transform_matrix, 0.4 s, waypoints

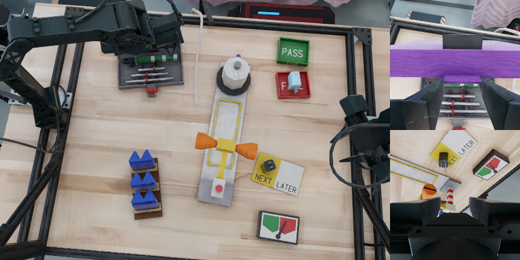R -81 -287 241, -24 52 -82, -91 -42 0, 41. L 198 200 180, 55 9 -83, 17 -98 0, 40. Camera -258 27 964, 26 2 -97, 8 -100 0
right matrix: 0.343 -0.907 -0.243 -0.081 -0.744 -0.421 0.519 -0.287 -0.573 0.003 -0.819 0.241; gripper: 0.041
left matrix: 0.815 0.173 0.553 0.198 0.145 -0.985 0.095 0.200 0.561 0.003 -0.828 0.180; gripper: 0.040

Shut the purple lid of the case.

right matrix: 0.344 -0.907 -0.243 -0.081 -0.744 -0.421 0.518 -0.288 -0.572 0.003 -0.820 0.240; gripper: 0.042
left matrix: 0.808 0.172 0.563 0.179 0.141 -0.985 0.099 0.196 0.572 -0.001 -0.821 0.162; gripper: 0.034
